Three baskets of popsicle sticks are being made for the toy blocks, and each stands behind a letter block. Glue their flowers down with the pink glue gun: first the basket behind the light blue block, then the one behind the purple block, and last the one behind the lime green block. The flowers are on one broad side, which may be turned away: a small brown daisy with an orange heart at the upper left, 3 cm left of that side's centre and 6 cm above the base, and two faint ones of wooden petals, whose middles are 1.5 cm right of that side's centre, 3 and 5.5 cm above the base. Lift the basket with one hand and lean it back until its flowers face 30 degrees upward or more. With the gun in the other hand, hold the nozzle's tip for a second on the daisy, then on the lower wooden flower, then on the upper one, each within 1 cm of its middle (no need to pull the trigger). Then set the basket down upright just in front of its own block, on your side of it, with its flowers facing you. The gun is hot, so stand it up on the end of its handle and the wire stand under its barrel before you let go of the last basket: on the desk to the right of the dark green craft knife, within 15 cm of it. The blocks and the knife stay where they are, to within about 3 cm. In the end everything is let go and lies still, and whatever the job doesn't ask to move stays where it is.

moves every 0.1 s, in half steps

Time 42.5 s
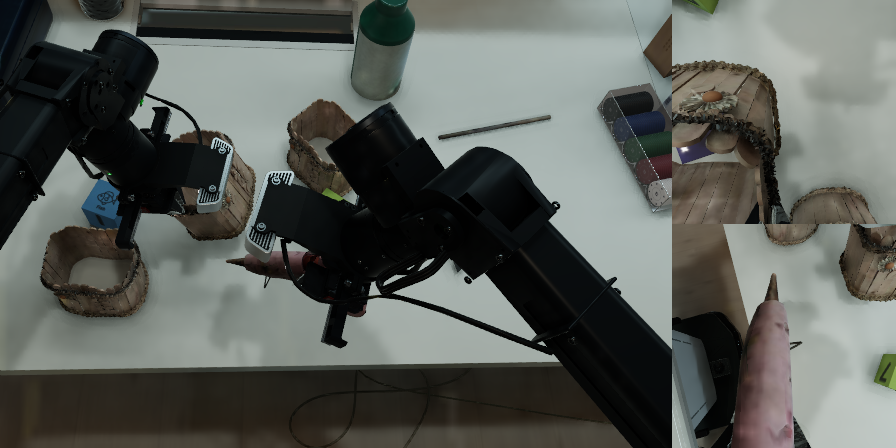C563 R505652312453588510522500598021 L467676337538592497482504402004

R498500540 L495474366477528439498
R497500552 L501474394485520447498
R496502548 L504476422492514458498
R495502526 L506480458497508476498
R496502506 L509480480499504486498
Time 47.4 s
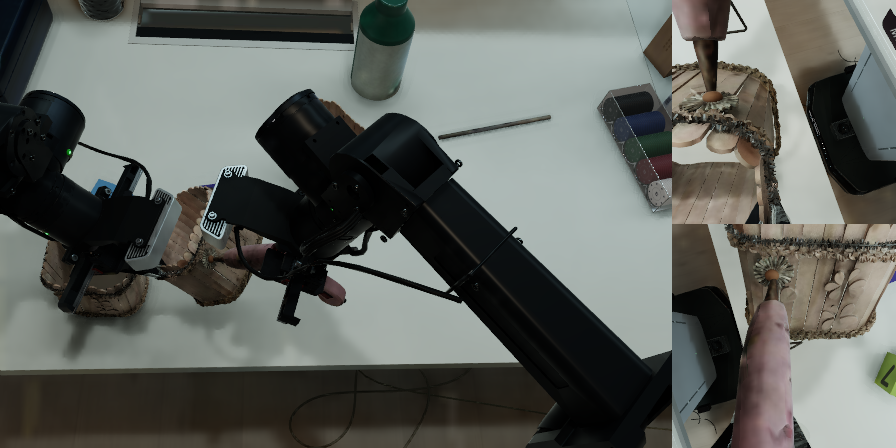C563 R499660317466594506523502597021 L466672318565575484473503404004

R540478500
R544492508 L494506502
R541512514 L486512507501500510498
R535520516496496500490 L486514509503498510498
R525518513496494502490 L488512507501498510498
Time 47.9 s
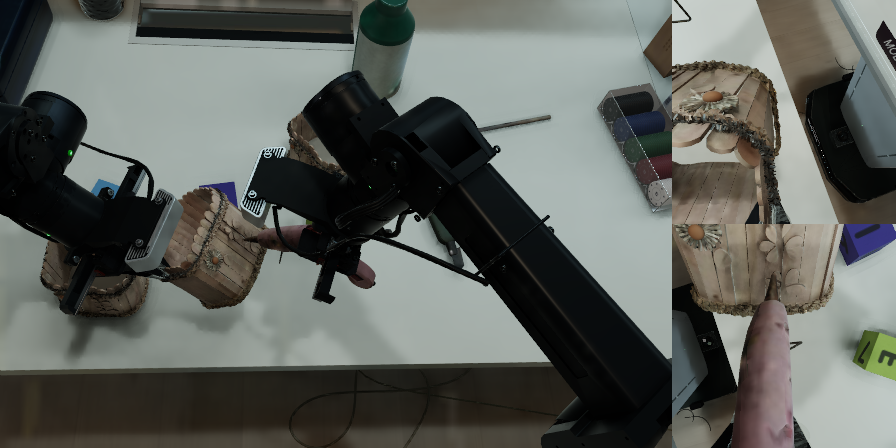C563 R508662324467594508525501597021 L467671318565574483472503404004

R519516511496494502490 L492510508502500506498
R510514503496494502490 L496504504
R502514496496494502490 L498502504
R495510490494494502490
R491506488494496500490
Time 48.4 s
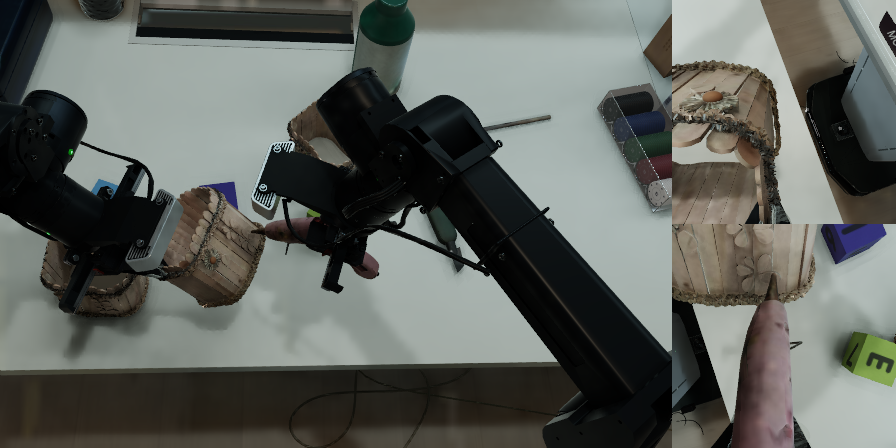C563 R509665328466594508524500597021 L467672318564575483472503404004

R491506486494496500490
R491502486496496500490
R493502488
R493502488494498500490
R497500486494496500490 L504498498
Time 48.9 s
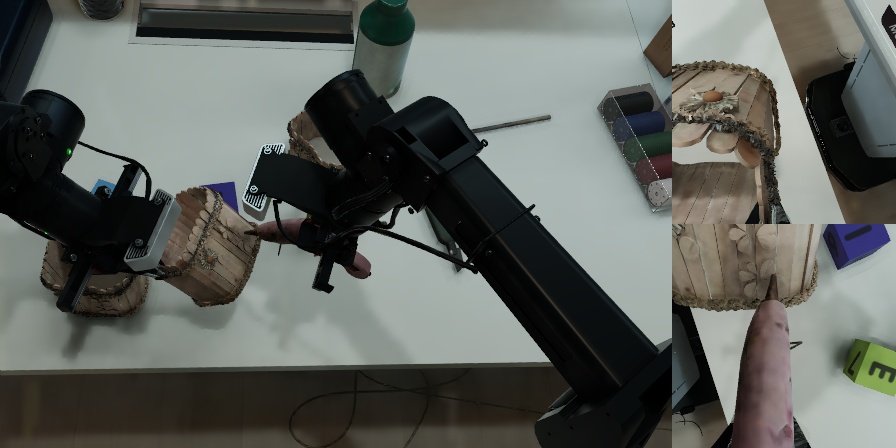C563 R507667328466594508524500597021 L466673319563576484472502404004

R499498484494496500490 L506496498
R501498482494496500490 L506496498
R501498482 L506496498
R501498484 L506496498
R501498484 L506496498
R499498484 L504496498
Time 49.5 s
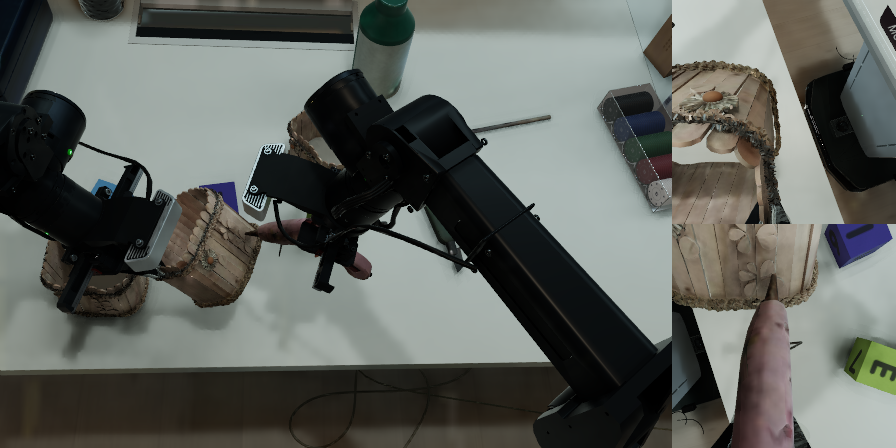C563 R507666328467594507524501597021 L466673318563576483472502404004

R499500486 L504496500
R499500490 L504496500
R498498492 L504496502
R496500494 L504498502
R496500496 L502498502
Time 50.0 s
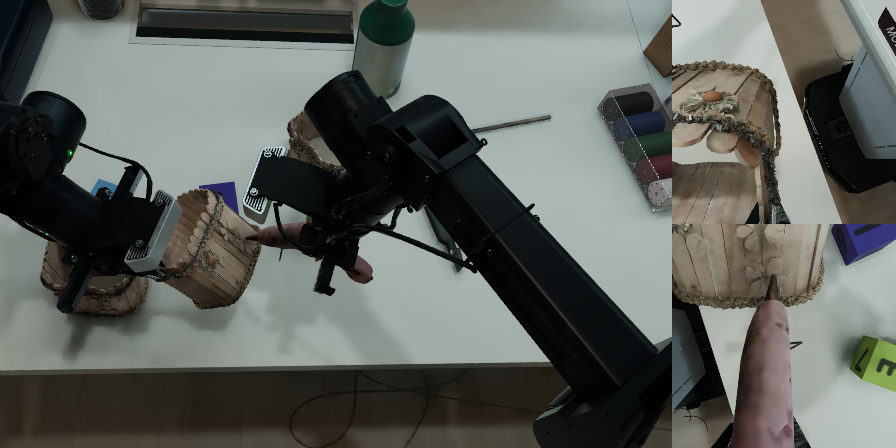C563 R507666327467594505523503597021 L466673318563576483472502404004

R496498496 L502498502
R496498498 L502498502
hold
L502498502
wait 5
R514486497
R528470493
R518466499
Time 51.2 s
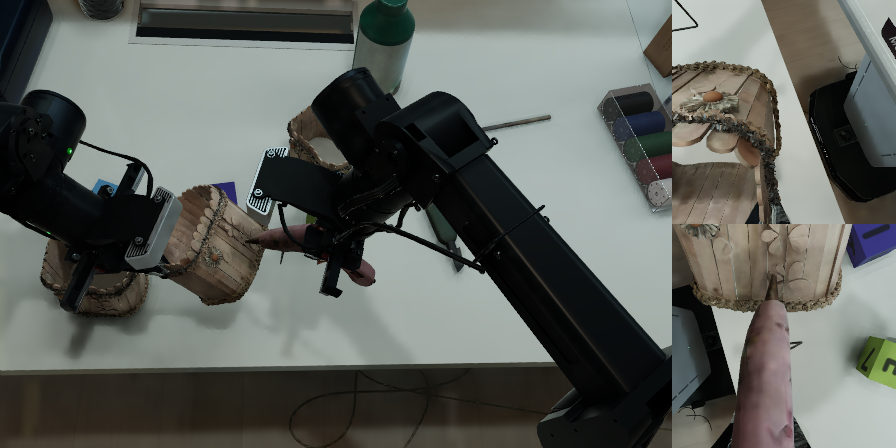C563 R508663325464593503521505598021 L468671319567572484472504404004

R504470508 L492506498498498508498
R493486516504506494490 L482512497497498514498
R493498516502506492490 L482514497499498514498
R497506518502508492490 L486512497497498510498
R503512518504508492490 L490508499498498506498
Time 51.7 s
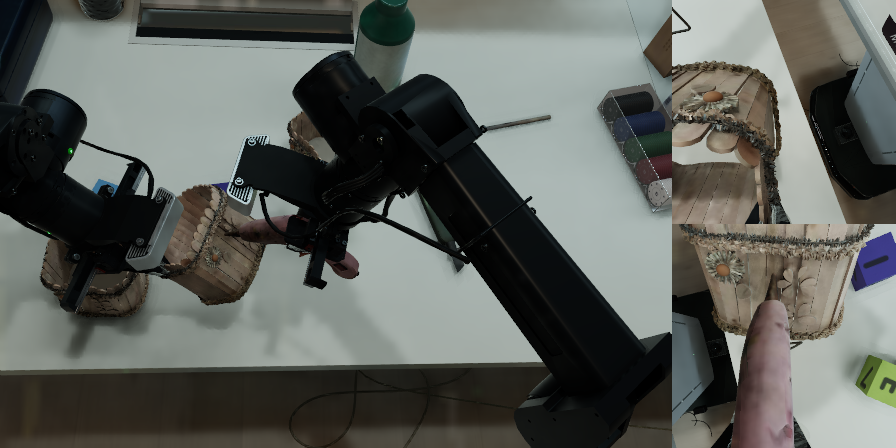C563 R503660325462593502519505598021 L467672319565574484472504404004

R507512518504508492490 L494506498
R505512520506508492490 L498504498
R507512520506508492490
R509508520506508492490
R511508521504508492490
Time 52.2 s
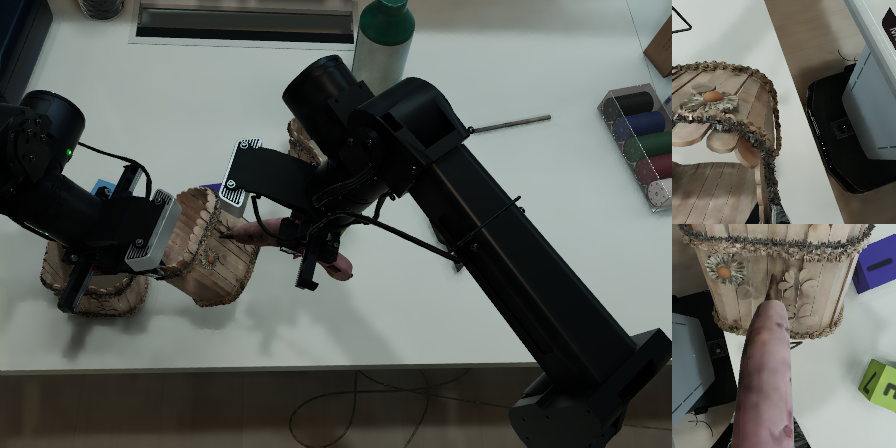C563 R501661325463593502519506598021 L466673319563576484473502404004

R511506521506508492490 L504498500
R513506519506508492490 L504496500
R513506519506508492490 L504496500
R513506521506508494490 L506496500
R513506521506508494490 L504496500
R513504519506508494490 L504496500
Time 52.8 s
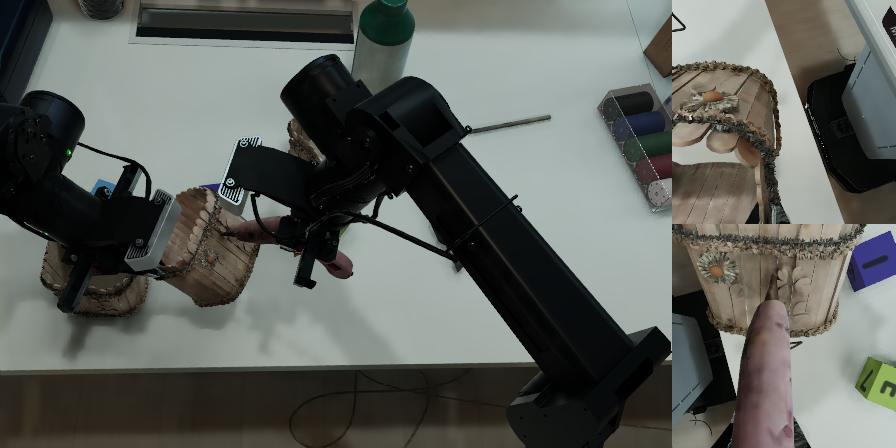C563 R501661326464593504521504598021 L466673319563576484473502404004

R509504512504506496490 L504496498
R506502508 L504496498
R504500504 L504496498
R504500502 L504496498
L502498500
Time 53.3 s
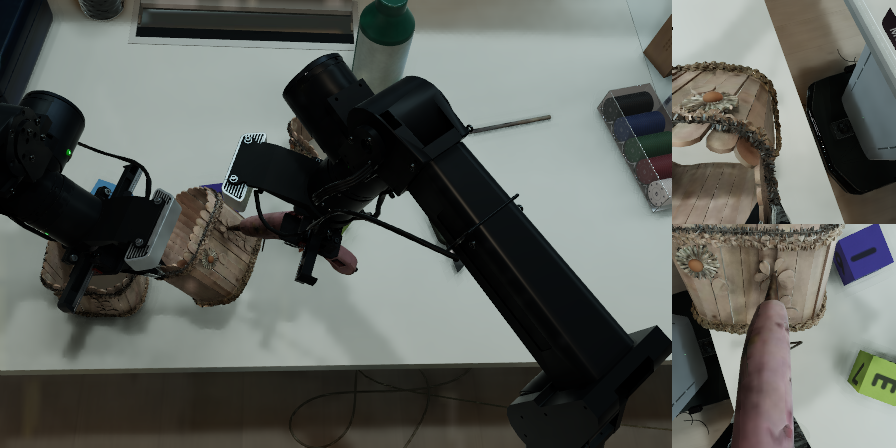C563 R502662327466594506523502597021 L466673319564575484473502404004

L502498500
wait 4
R514488497
R528474493
R543466478500502500490
R554464463500504502490 L492508502500500508498
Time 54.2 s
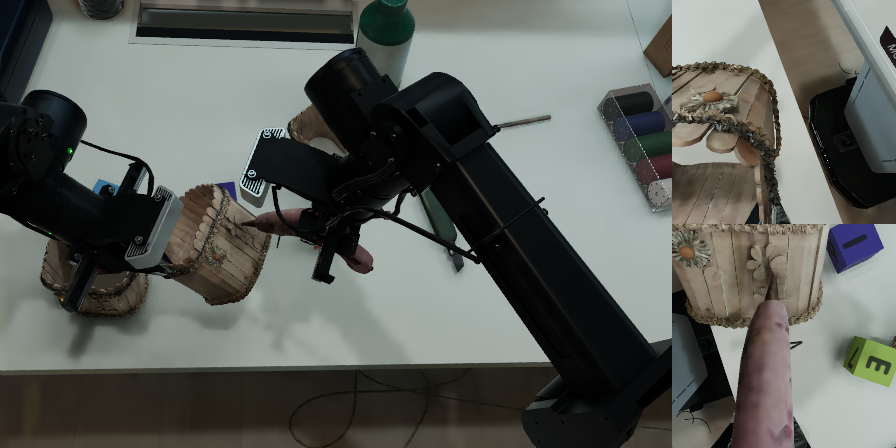C563 R508658326466594507525502597021 L468671318568572483472504404004

R570468431504512508490 L484520509509510518498
R579476410505520512490 L481526517519522523498
R579476402507526516490 L481536529535548530498
R577478406509528518490 L478542539544566536498
R560486427505522514490 L476548543548578542498
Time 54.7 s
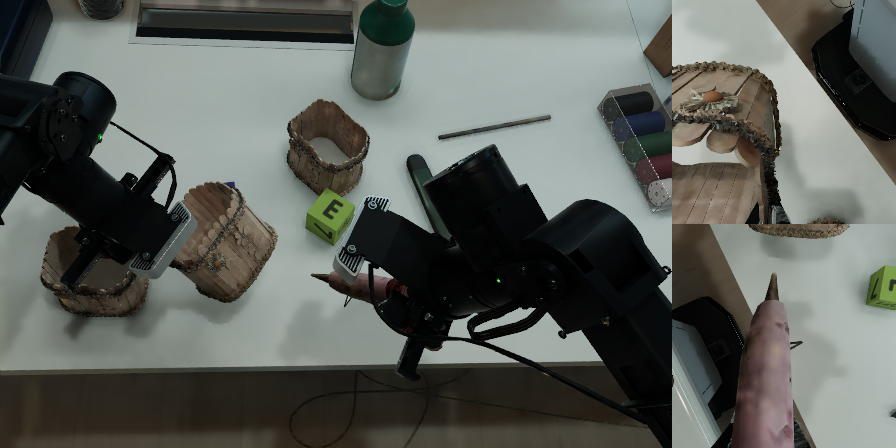C563 R527652304459589519541499591021 L467676324549585483441518421004

R541490448503518510490 L474548543548584544498
R517498477500510506490 L472546545544588544498
R504498492 L472544549540590544498
L472548547534584544498
L472548545530580542498
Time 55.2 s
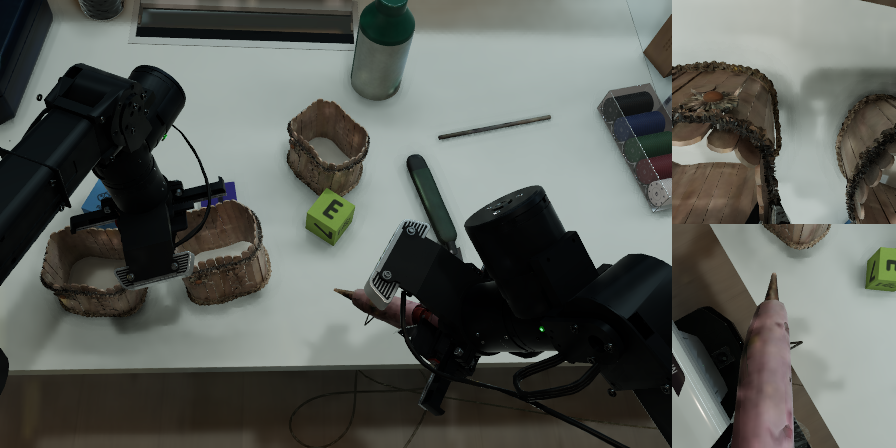C563 R531651299457587523547500588021 L464686334513599490402511484004

L476548535520554531498
L479548525515532523498
L481536515507512514498
L483524511505504510498
L486512509506500508524
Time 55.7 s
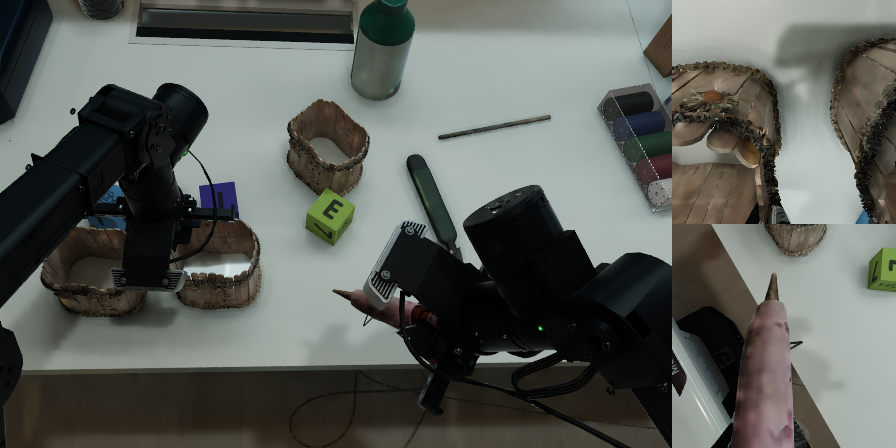C563 R531652299457588522546500589021 L463694337504600495400504505007

L484508507503498510524
L484504507503498510516
L484504505503498510500
L484504505503498510500
L484504505503498510500
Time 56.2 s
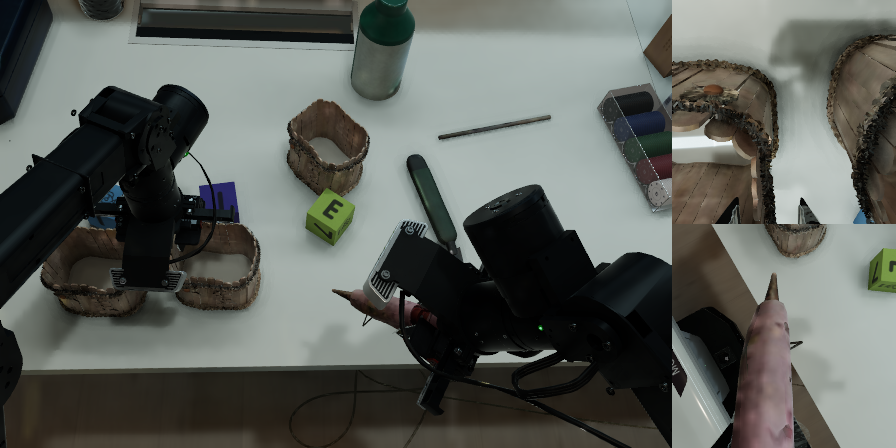C563 R531652299457587522546500589021 L462694337502600496400502505026

L488502503502498506500
L494502502
L496502502
L496502502
hold
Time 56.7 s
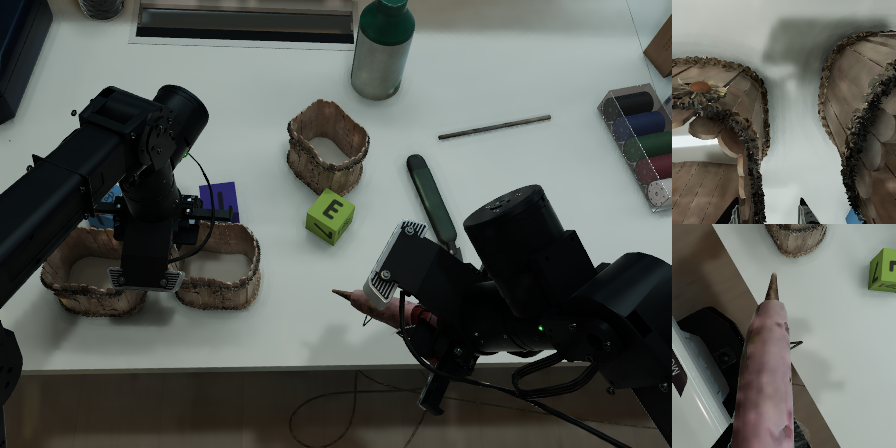C563 R531652299457587522546501589021 L462694338500600497400500505026

hold
L500486500510500497500
L500470502520500493500
L509434510535492486500
L517414519545486480500
L545422526535460478500
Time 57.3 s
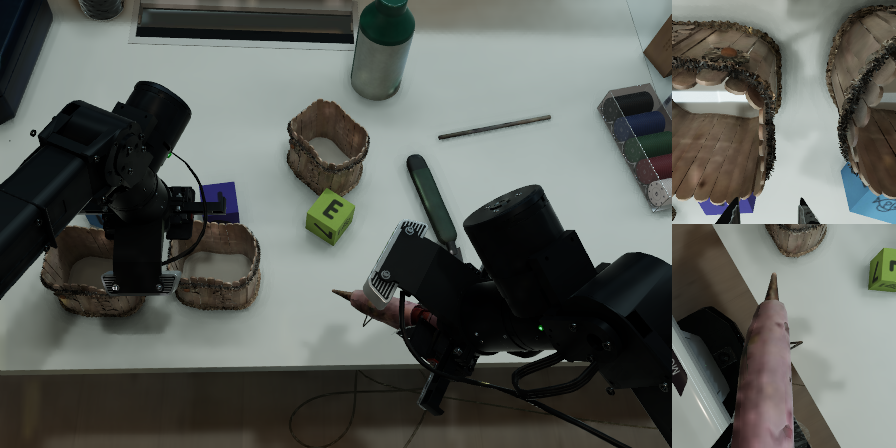C563 R531652299457587522546501589021 L463683339507598517400508498026

L566436533521438475500
L586468538508416468500
L590490543502404464500
L594504545498398460506
L596502545500398458506
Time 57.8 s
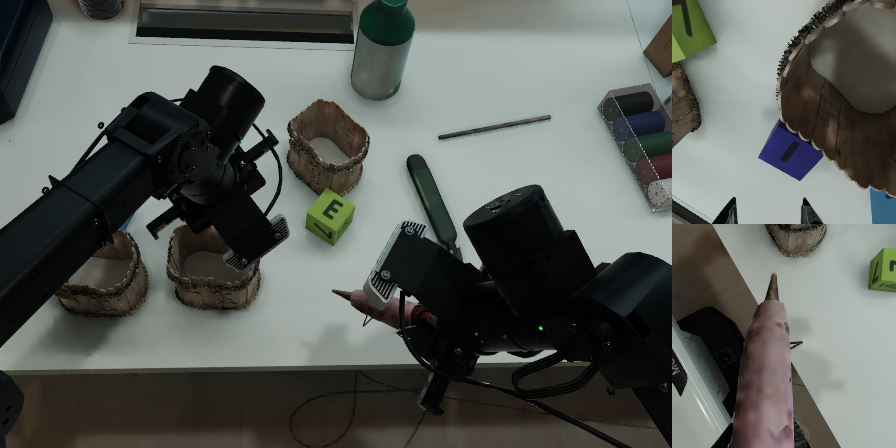C563 R531652299457587522546501589021 L483679347512594531427529438030

L598500547498398454506
L600500547499398450500
L596502545495400446500
L596500545495404446500
L576496536496424456500
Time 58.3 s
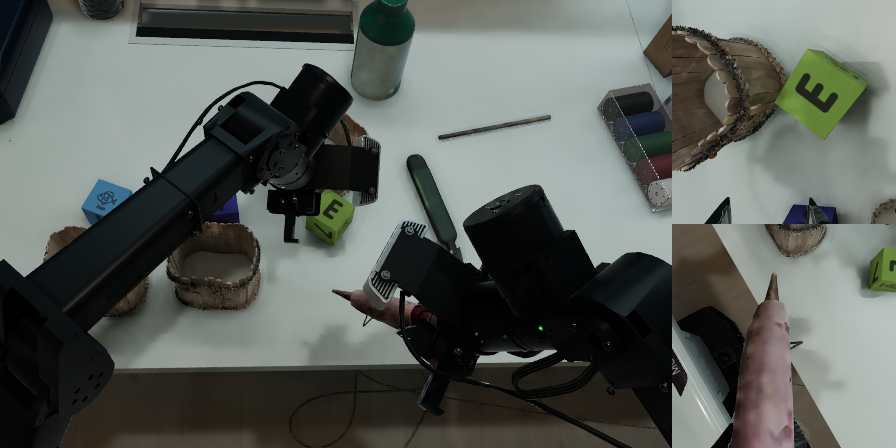C563 R531652299457587522546501589021 L506682357518590540501540409034

L555496525496444466500
L525494513497468480500
L508492506501486490500
L502492504
L504490504
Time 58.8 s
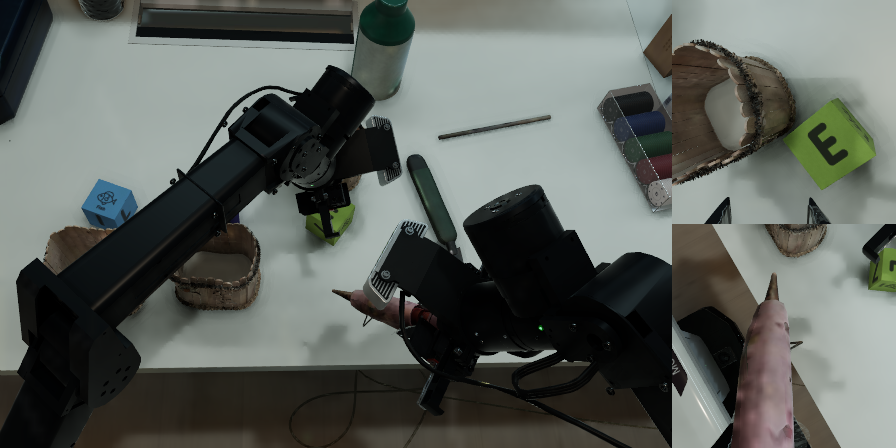C563 R531652299457587522546501589021 L511683359519589541523537410034

L504486506
L504488506
L504488504
L502490502
L502492502
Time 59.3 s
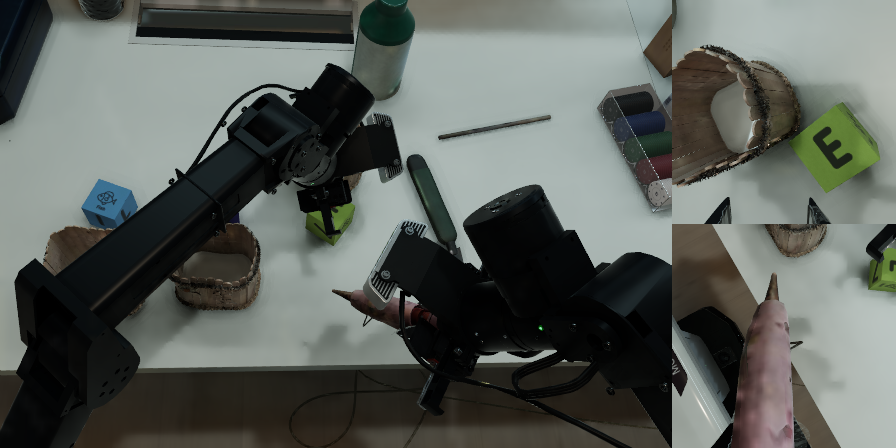C563 R531652299457587522546501589021 L511682360520588543524538411034

L502496500
hold
hold
hold
L508514508502500502500
L513524519506500502500
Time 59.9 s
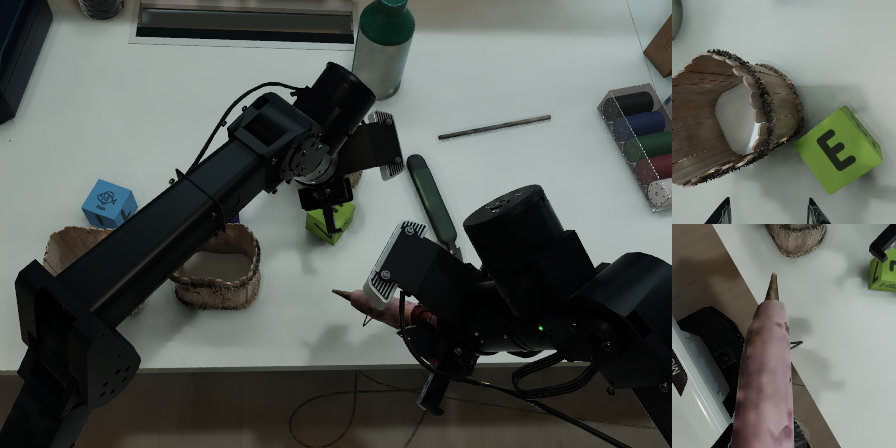C563 R531652299457587522546501589021 L512682361520587544524539411034

L524544535512500505505
L530558546514500507505
L526558541512500505500
L518548535508500502500
L513530529
